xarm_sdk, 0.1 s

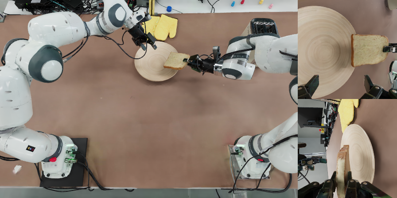R 474 -186 149, 43 81 -41, -16 -38 -91, 21. L 546 18 175, -32 -55 -77, -37 -68 63, 85. Camera -83 13 1041, 35 2 -94, 0 -100 -2
right.set_servo_cartesian([474.3, -186.2, 148.5, -114.2, -1.8, -27.1])
right.set_gripper_position(207)
left.set_servo_cartesian([545.6, 18.1, 174.9, 140.8, 0.5, -29.3])
left.set_gripper_position(850)

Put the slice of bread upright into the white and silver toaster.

right.set_servo_cartesian([466.0, -188.6, 157.0, -113.7, -1.8, -26.5])
right.set_gripper_position(199)
left.set_servo_cartesian([541.3, 21.8, 178.6, 139.8, 0.2, -29.0])
left.set_gripper_position(847)
